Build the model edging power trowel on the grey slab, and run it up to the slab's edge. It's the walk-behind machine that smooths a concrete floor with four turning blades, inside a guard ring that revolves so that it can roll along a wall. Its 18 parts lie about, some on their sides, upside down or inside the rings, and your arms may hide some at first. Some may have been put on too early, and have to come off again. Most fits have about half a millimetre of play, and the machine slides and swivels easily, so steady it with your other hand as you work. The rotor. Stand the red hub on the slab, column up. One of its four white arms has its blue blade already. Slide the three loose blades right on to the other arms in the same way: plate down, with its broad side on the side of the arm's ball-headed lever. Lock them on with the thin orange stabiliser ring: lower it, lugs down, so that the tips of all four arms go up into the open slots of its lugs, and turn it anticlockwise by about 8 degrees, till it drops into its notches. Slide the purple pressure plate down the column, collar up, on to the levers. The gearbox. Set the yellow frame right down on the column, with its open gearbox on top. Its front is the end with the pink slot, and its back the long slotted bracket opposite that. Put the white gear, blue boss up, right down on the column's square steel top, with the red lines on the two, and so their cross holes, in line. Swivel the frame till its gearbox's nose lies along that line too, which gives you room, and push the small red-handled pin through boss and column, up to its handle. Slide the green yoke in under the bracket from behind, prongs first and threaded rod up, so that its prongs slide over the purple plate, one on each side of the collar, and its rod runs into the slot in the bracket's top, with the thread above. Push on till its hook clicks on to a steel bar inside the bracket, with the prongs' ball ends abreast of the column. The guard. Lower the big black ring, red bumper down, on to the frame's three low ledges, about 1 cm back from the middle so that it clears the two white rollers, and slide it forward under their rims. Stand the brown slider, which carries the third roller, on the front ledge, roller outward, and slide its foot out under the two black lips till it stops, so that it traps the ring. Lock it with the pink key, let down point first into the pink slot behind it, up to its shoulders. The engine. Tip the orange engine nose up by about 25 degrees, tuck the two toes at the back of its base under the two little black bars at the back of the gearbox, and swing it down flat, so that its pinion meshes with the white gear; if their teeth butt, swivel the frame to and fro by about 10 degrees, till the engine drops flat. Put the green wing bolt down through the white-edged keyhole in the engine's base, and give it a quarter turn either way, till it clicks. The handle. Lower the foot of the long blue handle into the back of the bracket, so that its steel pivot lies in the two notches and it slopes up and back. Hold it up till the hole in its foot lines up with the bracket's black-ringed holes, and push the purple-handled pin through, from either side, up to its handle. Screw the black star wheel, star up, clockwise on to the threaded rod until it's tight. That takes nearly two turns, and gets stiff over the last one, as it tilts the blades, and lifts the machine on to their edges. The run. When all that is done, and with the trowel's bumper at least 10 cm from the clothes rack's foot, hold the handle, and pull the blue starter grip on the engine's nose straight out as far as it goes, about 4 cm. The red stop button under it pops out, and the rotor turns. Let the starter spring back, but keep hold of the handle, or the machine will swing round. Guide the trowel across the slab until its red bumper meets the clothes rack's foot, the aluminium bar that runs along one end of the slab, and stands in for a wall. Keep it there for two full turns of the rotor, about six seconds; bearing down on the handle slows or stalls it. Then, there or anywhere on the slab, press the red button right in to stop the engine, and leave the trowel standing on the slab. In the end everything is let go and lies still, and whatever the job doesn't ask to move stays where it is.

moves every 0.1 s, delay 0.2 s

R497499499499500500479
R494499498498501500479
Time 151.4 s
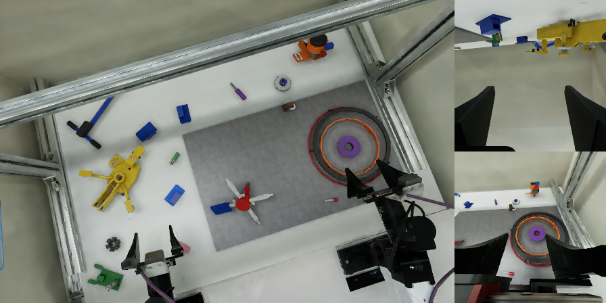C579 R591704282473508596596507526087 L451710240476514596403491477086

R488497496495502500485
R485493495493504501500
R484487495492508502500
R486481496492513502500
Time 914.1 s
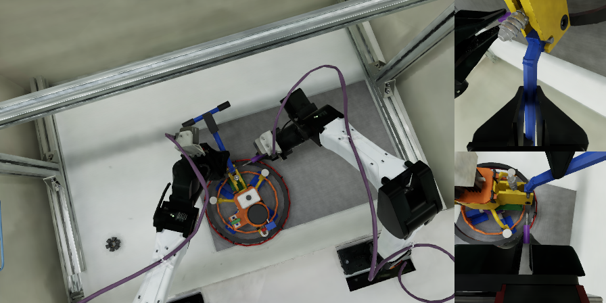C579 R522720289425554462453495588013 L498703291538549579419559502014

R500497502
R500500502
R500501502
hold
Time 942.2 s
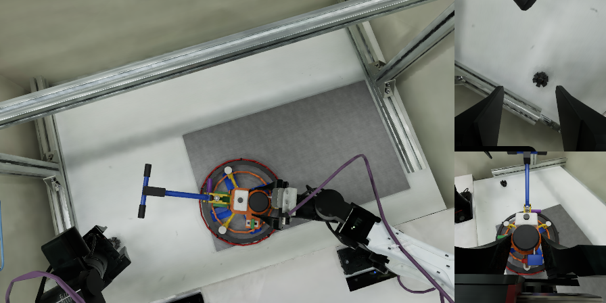C579 R517701257404526512512498599062 L428698233476596513564525428064

L485547494496493486500
L488544496497495487500
L491540496498496489500
L494534497499497491500
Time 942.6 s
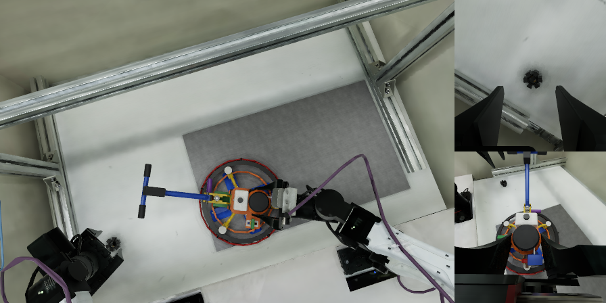C579 R517701257404526512512498599062 L422709231487599505574513434064

L497525498500498493500
L500523498499499494500
L501522497499500494500
L503522496499500493500
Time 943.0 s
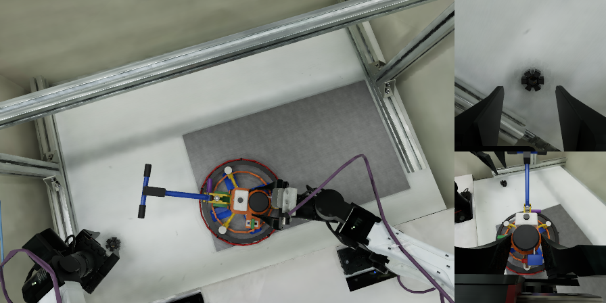C579 R517701257404526512512498599062 L418717230492600502579507439064

L503521495498500493500
L504519495499500494500
L504518496499500494500
L505518495499500494500
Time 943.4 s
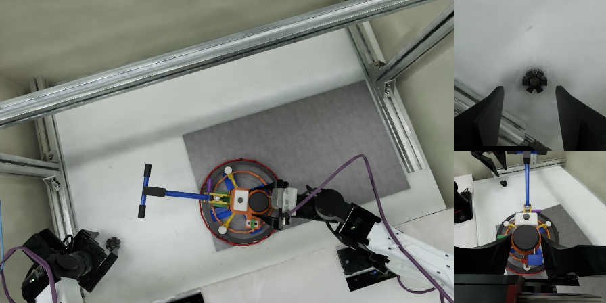C579 R517701257404526512512498599062 L416721229495600502580505440064

L505518495498500494500
L507515495498500494500
L508513496499501495500
L508511496499501495500
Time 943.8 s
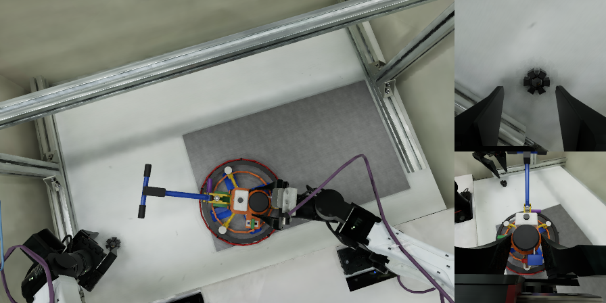C579 R517701257404526512512498599062 L415723229496600501581504442064

L509510495499501495500
L509510495499501495500
L509510495499501495500
L508508496499501496500
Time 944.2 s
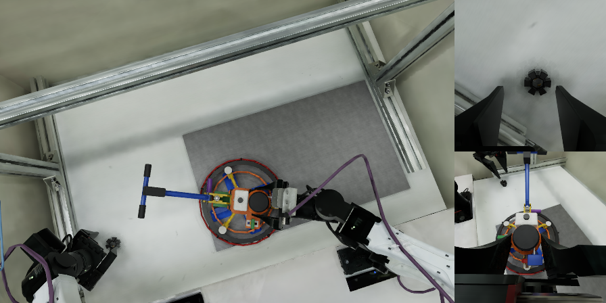C579 R517701257404526512512498599062 L415724229496600501581504442064

L505505498499501497500
L503502500
L501500500
hold
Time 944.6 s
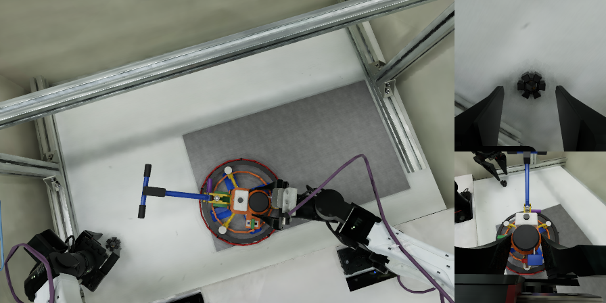C579 R517701257404526512512498599062 L417726228500600500581501441064

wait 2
L500503500
L500507500
L500512500
L500516500
L499515501
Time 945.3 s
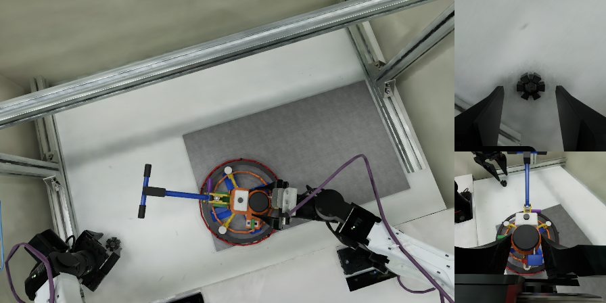C579 R517701257404526512512498599062 L417727228500600500581500441064

L498510502
L497508503
L497508503
L498510502
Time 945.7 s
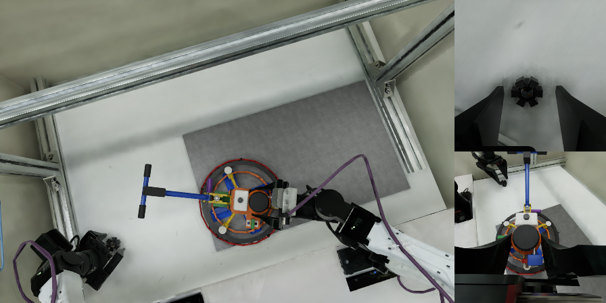C579 R517701257404526512512498599062 L418731228501600499581499441064

L498510501
L498508502
L498506502
L498504502
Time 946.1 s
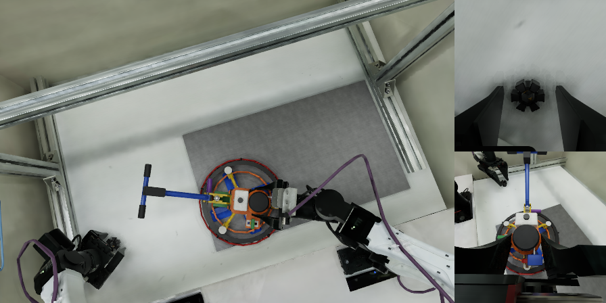C579 R517701257404526512512498599062 L418734228501600500581499441064

L498503501
L498502501501500501460
L499501501501500501460
L499501500500500500460
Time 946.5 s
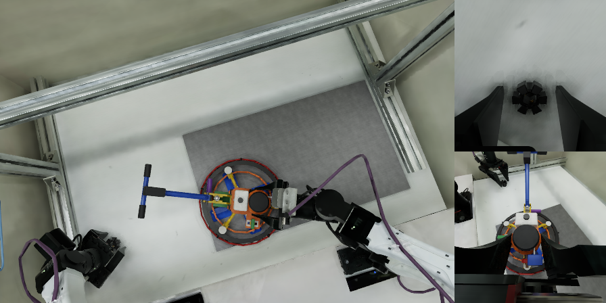C579 R517701257404526512512498599062 L417735228500600500581500441059

L499501500500500500462
L499501500500500500462
L499501500500500500462
hold
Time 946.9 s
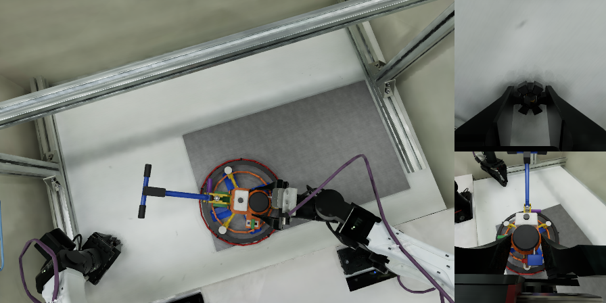C579 R517701257404526512512498599062 L417735228500600500581500441039

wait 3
L500493502500500501490
L499486505501501502490
L495471515503502507490
L491456525506504511490
L487441539510507517490
L486432547512508521490
L492429549513508522490
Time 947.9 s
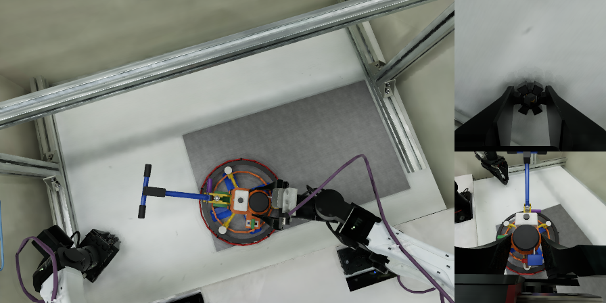C579 R517701257404526512512498599062 L416730232497600503578504438039

L497429548513509522490
L505429546513509520490
L510428544514510519490
L518427542515511518490
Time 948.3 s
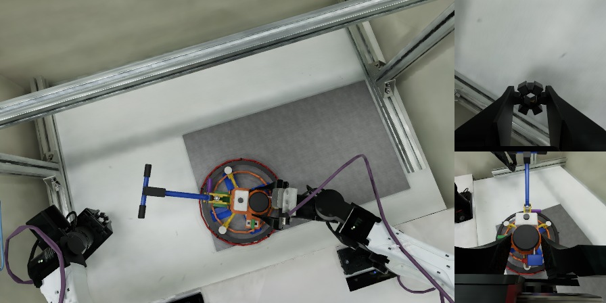C579 R517701257404526512512498599062 L415713248480597517567526431039

L525427539516512516490
L535429535515514514490
L541430532515516513490
L541440524512516510490
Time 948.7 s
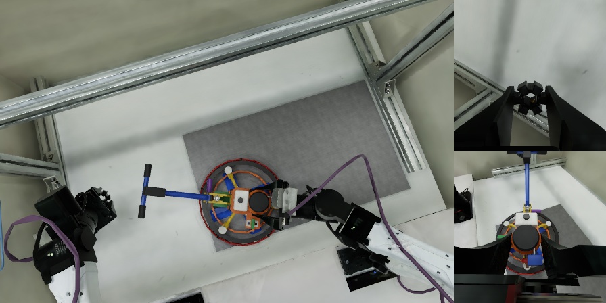C579 R517701257404526512512498599062 L422697262472590532551543426039

L540449517510515508490
L537455512508514507490
L525464506507509506490
L528468505506511505490
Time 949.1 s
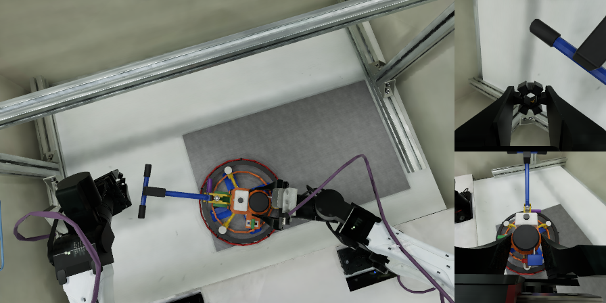C579 R517701257404526512512498599062 L435685271473585545535552422039

L531472504504513505490
L537471505504515505490
L543474504502518504490
L544483502500518503490
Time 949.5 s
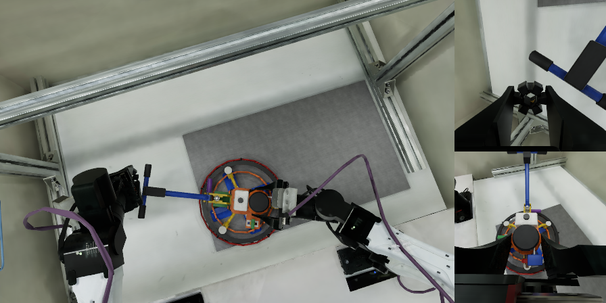C579 R517701257404526512512498599062 L445680272477584549524553419039

L537489500498516502490
L540495497496517501490
L542497495495518501490
L537495495496516500490
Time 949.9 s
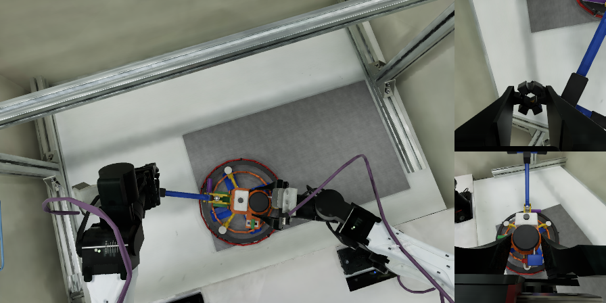C579 R517701257404526512512498599062 L457678273484585550509551415039

L538498492495517500490
L538501490493518500490
L532499491495515500490
L536502488493517500490
